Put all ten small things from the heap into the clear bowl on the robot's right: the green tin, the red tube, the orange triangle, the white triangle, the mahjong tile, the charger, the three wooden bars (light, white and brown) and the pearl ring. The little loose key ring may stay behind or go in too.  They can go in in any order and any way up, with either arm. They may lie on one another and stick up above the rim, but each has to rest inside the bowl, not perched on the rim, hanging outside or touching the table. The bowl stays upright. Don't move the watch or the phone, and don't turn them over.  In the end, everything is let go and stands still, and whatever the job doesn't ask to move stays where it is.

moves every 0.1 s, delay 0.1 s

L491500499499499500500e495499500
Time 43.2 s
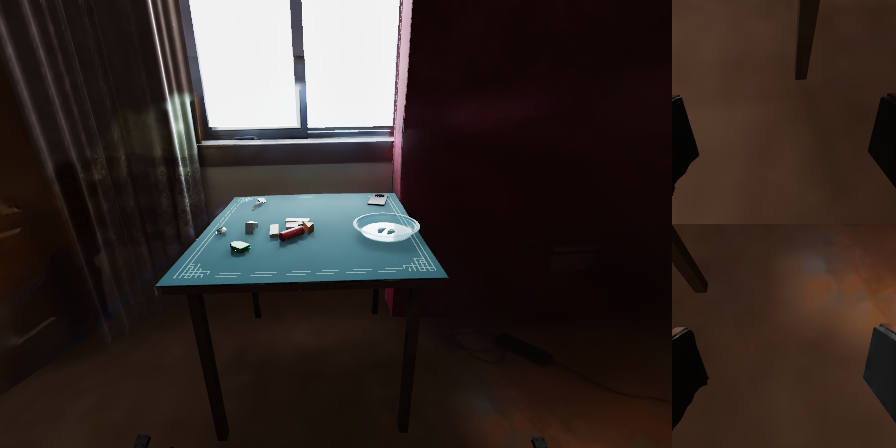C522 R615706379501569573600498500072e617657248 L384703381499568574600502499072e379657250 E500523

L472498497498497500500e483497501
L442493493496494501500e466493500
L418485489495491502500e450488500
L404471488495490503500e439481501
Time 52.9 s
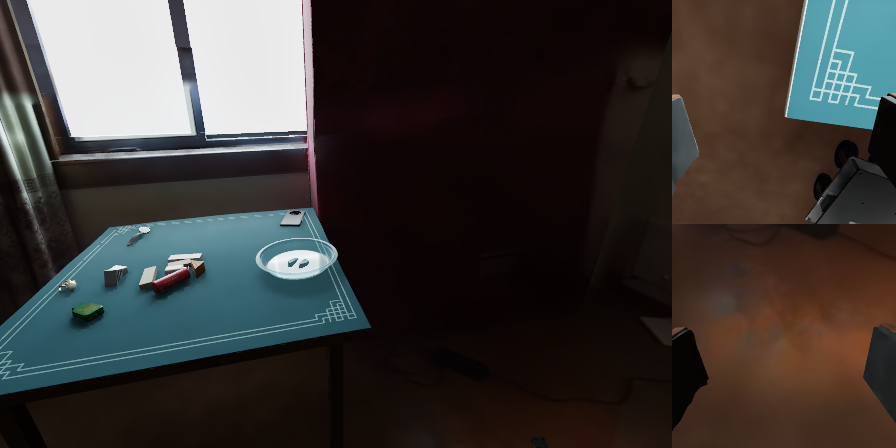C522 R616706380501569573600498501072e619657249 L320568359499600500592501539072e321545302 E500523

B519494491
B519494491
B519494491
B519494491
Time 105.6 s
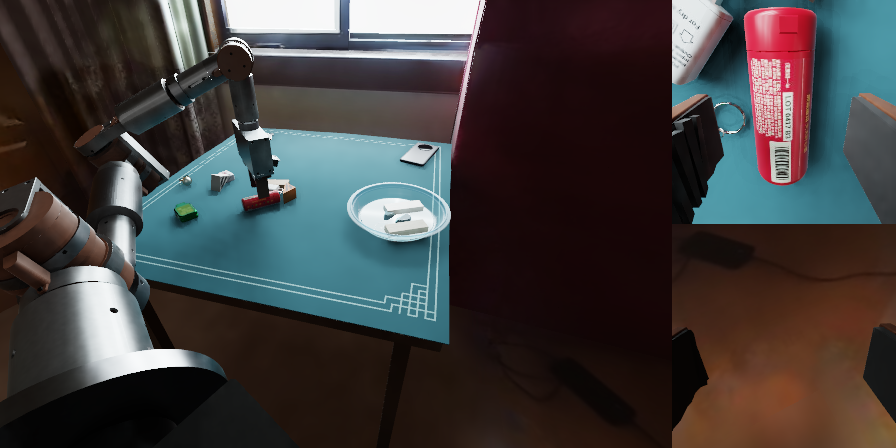C536 R684706271548569555577497437072e602657168 L451602419500600500547500412051e387562394 E541537

L499513500
L499510499500500501493
L499508500500500501493
L500506500500500500488
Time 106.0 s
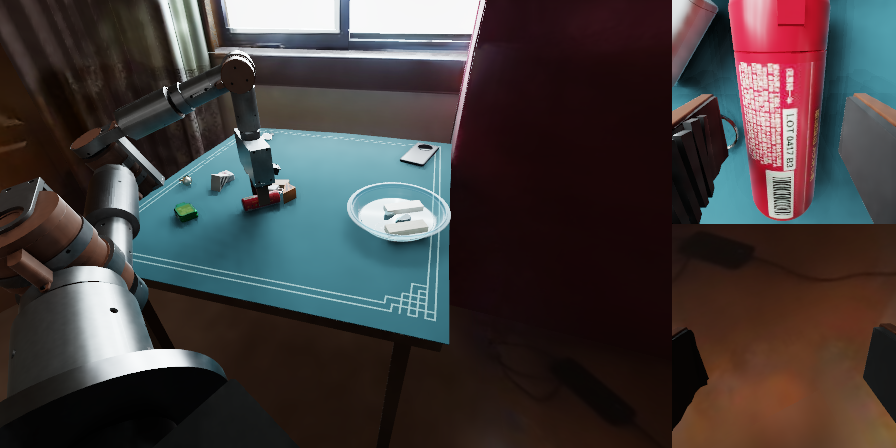C536 R684706271548569555577497437072e602657168 L451607419500600500546501411046e386563394 E541537

L500504500500500500490
L500501500500500500486
L500500500500500500486
L500500500500500500486
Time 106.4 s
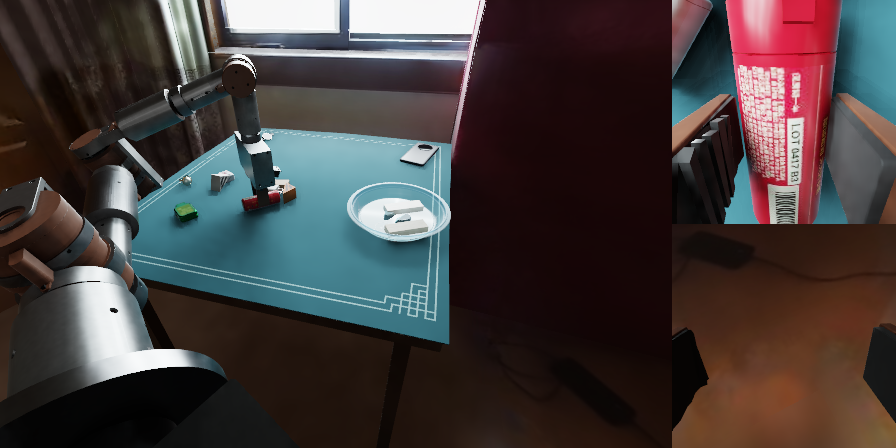C536 R684706271548569555577497437072e602657168 L451608419499600500547501412034e385563393 E541537

L500500500500500500493
L500500500500500500493
L500500500500500500493
hold
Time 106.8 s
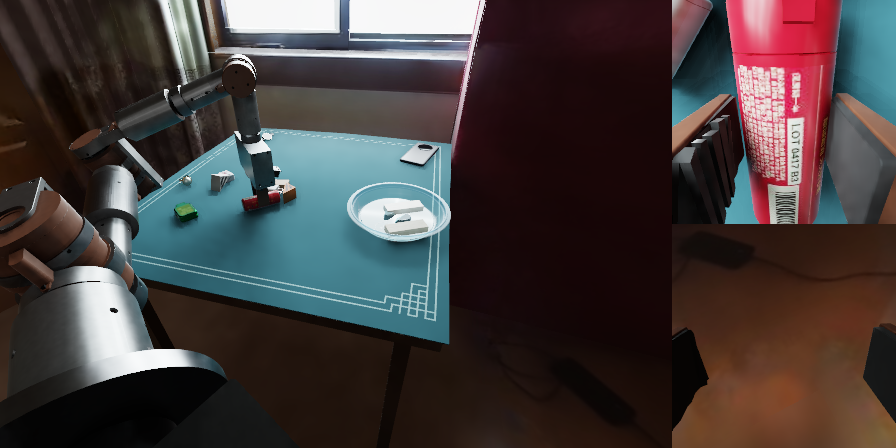C536 R684706271548569555577497437072e602657168 L451608419499600500547501412034e385563393 E541537

L500497500
L500493500
L500489500
L500487500
L501486500
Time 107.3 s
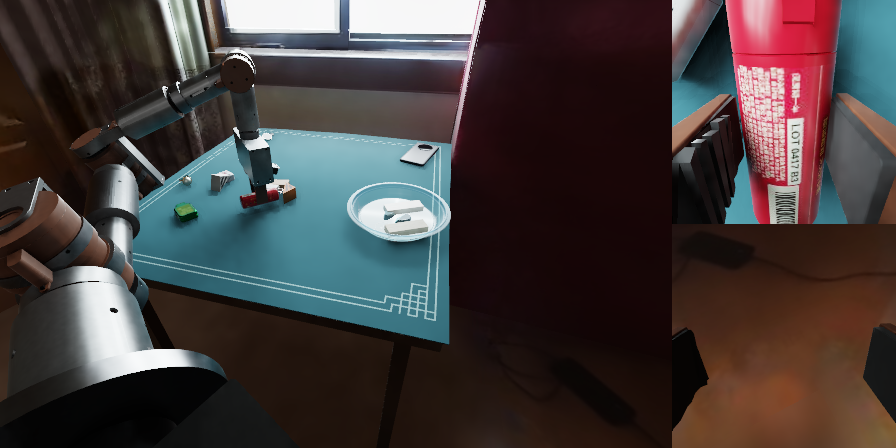C536 R684706271548569555577497437072e602657168 L451605419499600500547501412034e386563394 E541537

L501485500
L501485500
L501486500
L501491500
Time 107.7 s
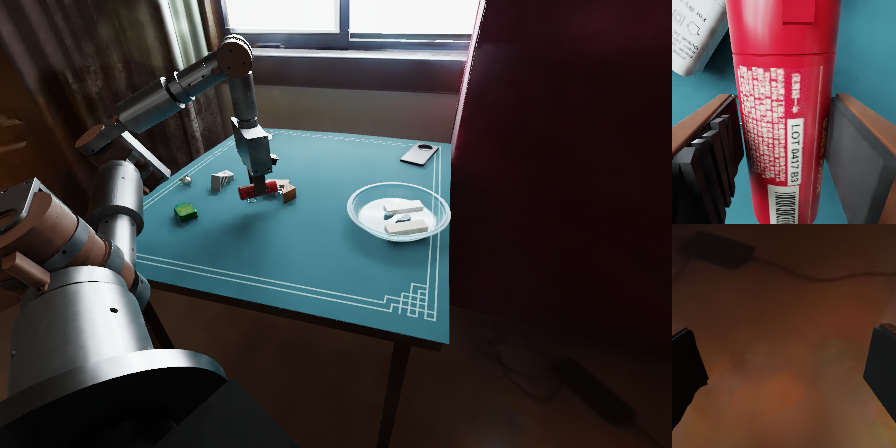C536 R684706271548569555577497437072e602657168 L451599419499600500546501411034e388562395 E541537

L501496501
L500499500
hold
hold
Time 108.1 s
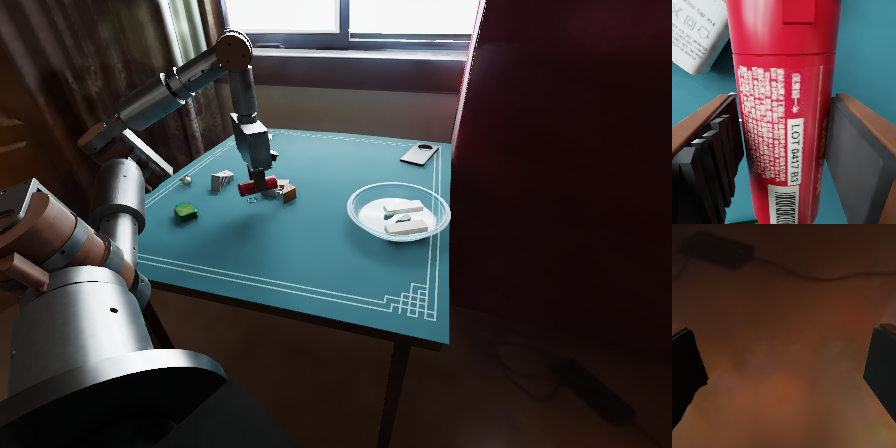C536 R684706271548569555577497437072e602657168 L451598420499600500547501411034e390561395 E541537

L506500501e505499502
L523499504500502500490e519495508
L545497505499505499490e537489514
L565496504498506499490e555485517
L580496500498507500490e570482516
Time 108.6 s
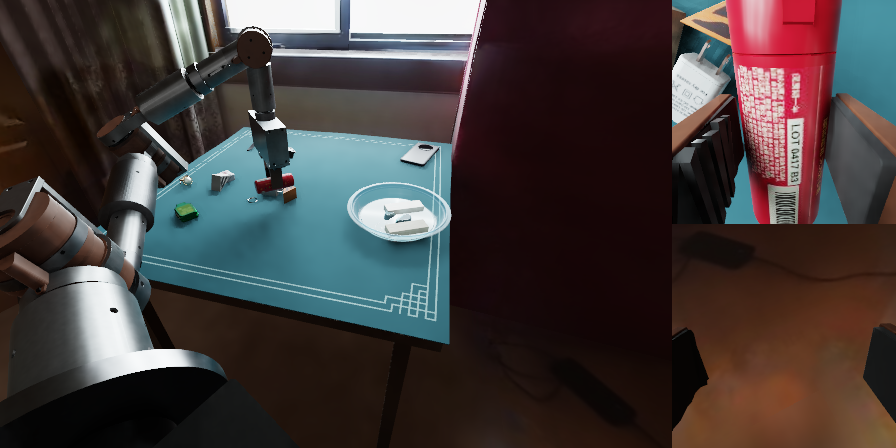C536 R684706271548569555577497437072e602657168 L464596421501600499543499410034e401558399 E541537

L591497493499508501490e580480510
L596499486500509501490e586481502
L596502478500508500490e586484494
L591503472501507500490e582486486
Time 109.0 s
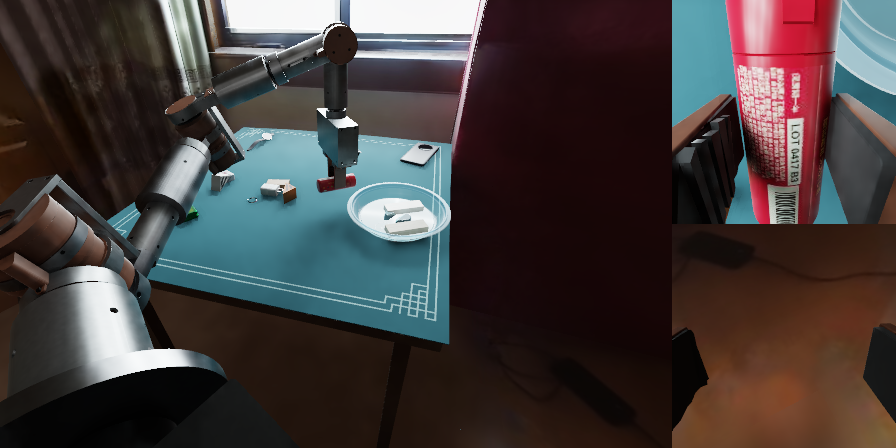C536 R684706271548569555577497437072e602657168 L503596418500600498533498406034e433550402 E541537

L581504469502507501490e575488480
L567505470502506501490e563491478
L549504475501504500490e546494480
L528502484501503500490e526497487
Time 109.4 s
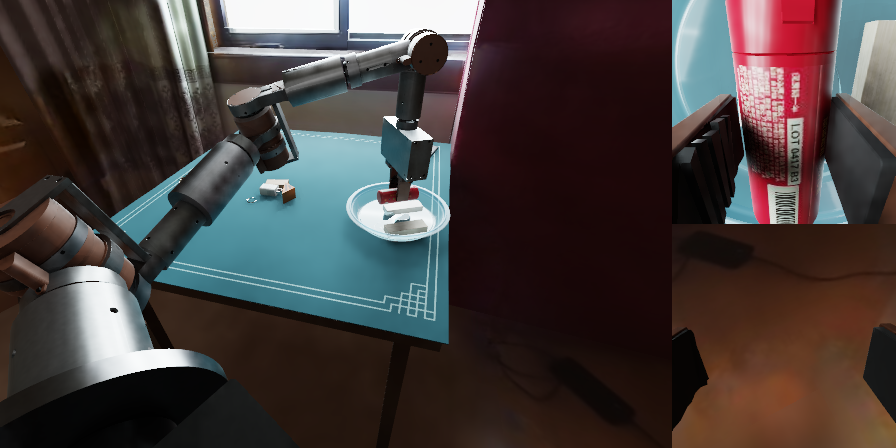C536 R684706270548569555577497437072e602657168 L538598405500600500524500403034e462546395 E541537

L511501493e511499495
L502500498
hold
hold
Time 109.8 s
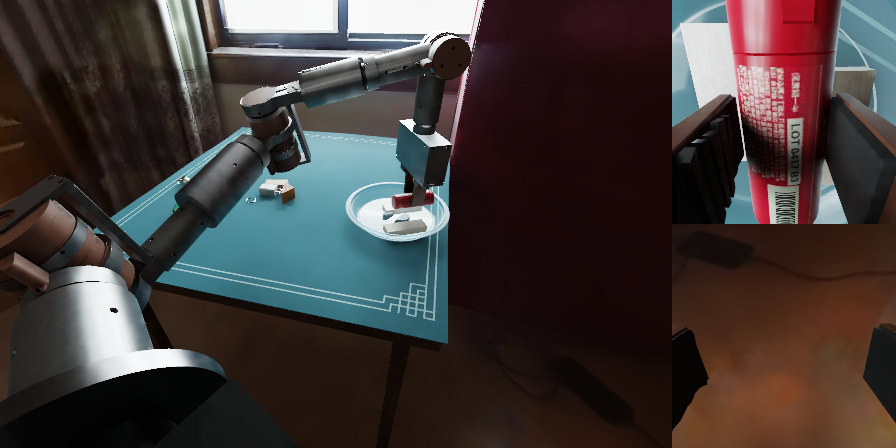C536 R684706271548569555577497437072e602657168 L540598404500600500522500403034e467545393 E541537

hold
L500506501
L500511502
L500512502
L500510501
L500509501
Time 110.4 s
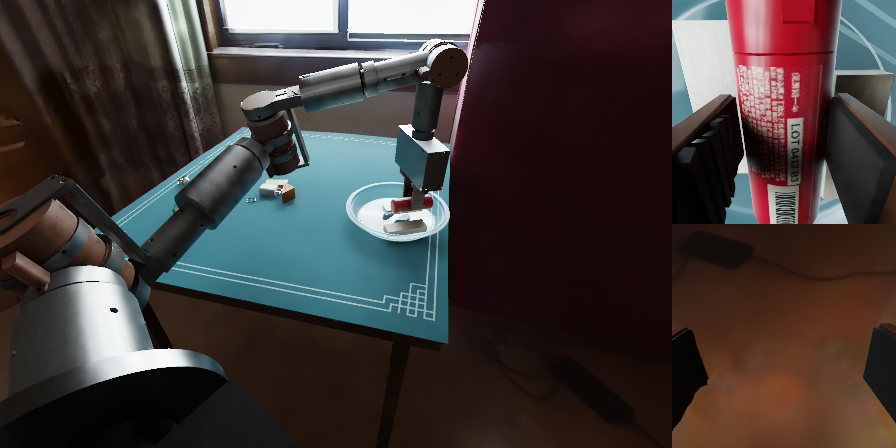C536 R684706271548569555577497437072e602657168 L540601404500600500522500403034e467547394 E541537

L500506501
L500505500
L500505500
L499504500500499500514
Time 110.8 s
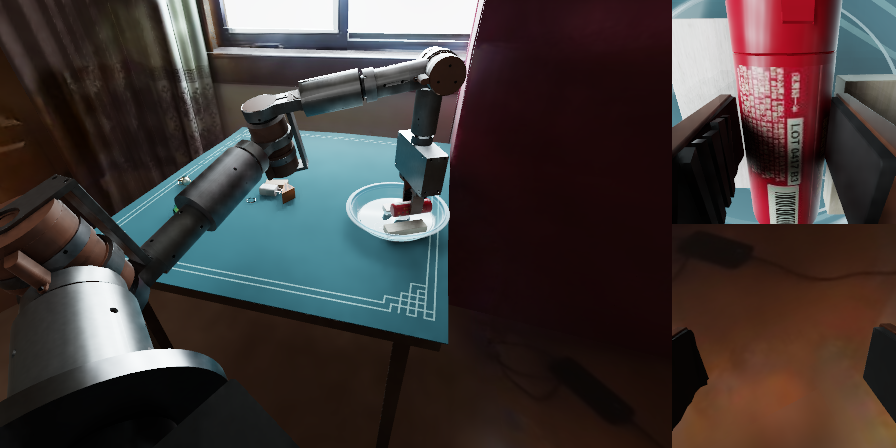C536 R684706271548569555577497437072e602657168 L540604405500600500522500402034e466548394 E541537

L499501500500499500507
hold
hold
hold
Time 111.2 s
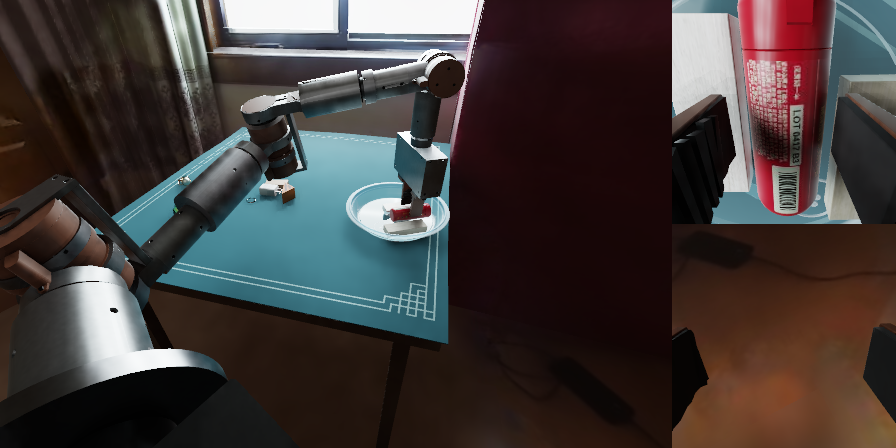C536 R684706271548569555577497437072e602657168 L540605405500600500523500403041e466549394 E541537

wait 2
L500494500
L500488500
L500486500
L501486500
